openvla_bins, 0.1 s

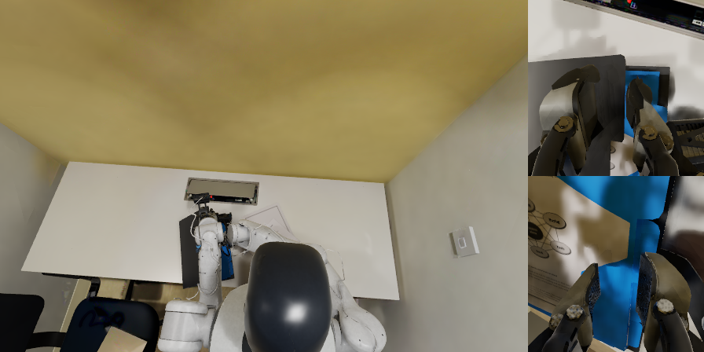R -195 330 1310, -41 37 83, 89 -2 45, 30. L -266 169 1247, -23 -22 95, 97 -15 21, 20. Camera 1362, 0 -43 -90

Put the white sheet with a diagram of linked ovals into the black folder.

130 127 127 128 127 128 65 128 128 128 128 128 128 36
